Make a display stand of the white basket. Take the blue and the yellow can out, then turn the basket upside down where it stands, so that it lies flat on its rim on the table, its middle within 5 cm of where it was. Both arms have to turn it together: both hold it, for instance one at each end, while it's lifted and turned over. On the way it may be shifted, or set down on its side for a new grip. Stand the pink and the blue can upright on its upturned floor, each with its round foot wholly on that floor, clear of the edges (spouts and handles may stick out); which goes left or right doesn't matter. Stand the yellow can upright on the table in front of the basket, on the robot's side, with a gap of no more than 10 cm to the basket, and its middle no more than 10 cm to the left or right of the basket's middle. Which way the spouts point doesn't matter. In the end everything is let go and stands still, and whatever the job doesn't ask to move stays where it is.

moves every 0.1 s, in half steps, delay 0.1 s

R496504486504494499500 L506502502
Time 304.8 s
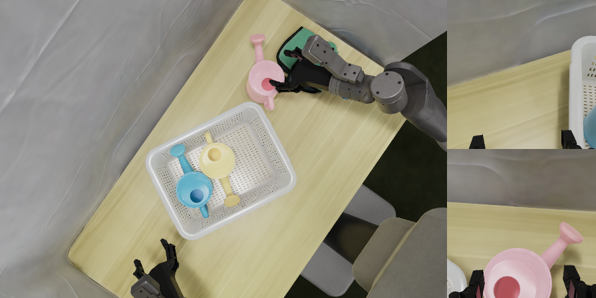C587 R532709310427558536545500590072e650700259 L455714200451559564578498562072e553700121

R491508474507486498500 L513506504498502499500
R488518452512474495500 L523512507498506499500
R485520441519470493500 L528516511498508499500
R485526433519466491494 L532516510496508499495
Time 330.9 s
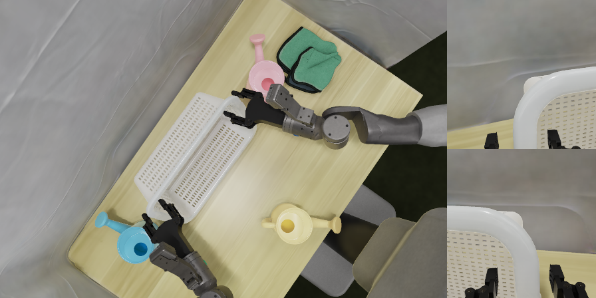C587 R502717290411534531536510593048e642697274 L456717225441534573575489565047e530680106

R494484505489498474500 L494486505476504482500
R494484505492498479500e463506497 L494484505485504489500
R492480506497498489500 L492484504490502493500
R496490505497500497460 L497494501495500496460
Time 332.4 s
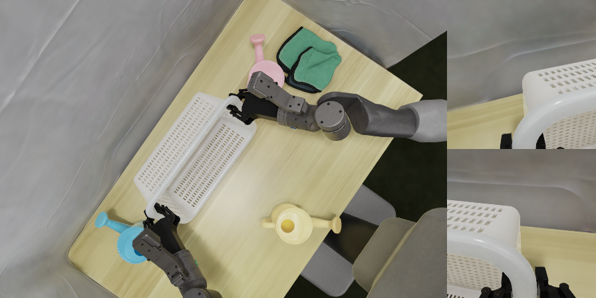C587 R502715291418552526536510593021e635697275 L455715226449552568575490565021e525679109

R506474494512500521500 L506472495517500518500
R509470492518498529500 L509468492523500526500
R514484490520498529500 L514480490523500528500
R514494488521500527500 L514488490520500529500
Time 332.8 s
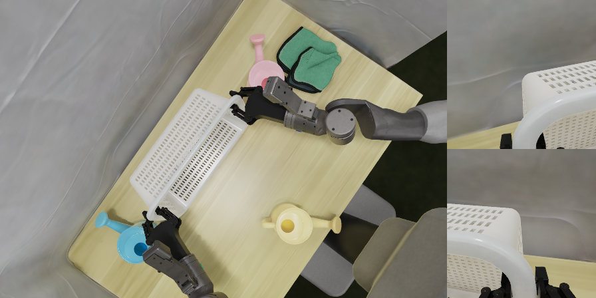C587 R502708291412536530535508593021e640696275 L456709226443536573577492564021e528678105

R514506488521500525500 L514498490518500529500
R514510490521500525500 L514506490519500527500
R514518490521500525500 L514514490521500527500
R514522490521500527500 L514518490520500529500
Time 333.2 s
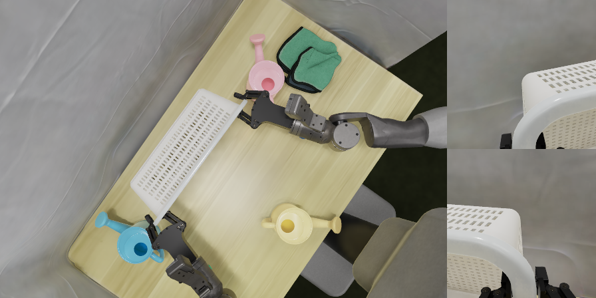C587 R504704289406506534534499594021e647696273 L458705224437506577578501563021e535681103

R514532488521500527500 L514526488518500529500
R514536488521500525500 L514530488519500527500e541550536
R521548486520504523500 L520542483519496527500e545556545
R525554480520506525500 L526550477519492527500
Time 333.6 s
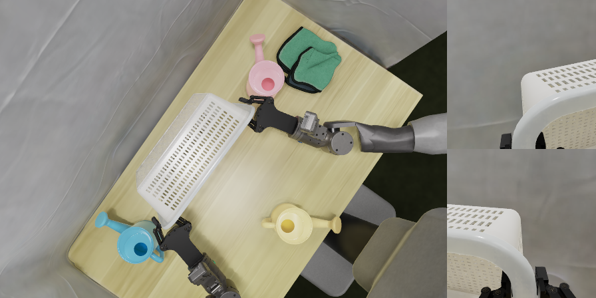C587 R508708287408479533535491593021e645698269 L461708222439480577577509564021e542689108

R534558473509510511500 L534556471510488514500
R539558468502514501500 L537554468501486503500
R529542473499508497500 L528542477497492497500
R529548473492508491500 L530546476495490490500
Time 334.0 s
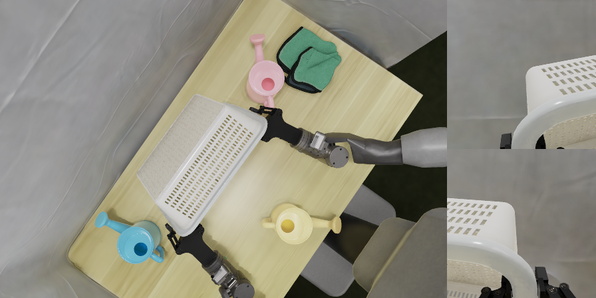C587 R515716283413468538543489589021e643701261 L468716217436468570571511570021e551696114

R537554468491514487500 L539552470491484487500
R529544473493510489500e519504458 L530544478493490487500
R526548477487508488500 L527548481495492484505
R530558476482512484505 L532558478492488479500
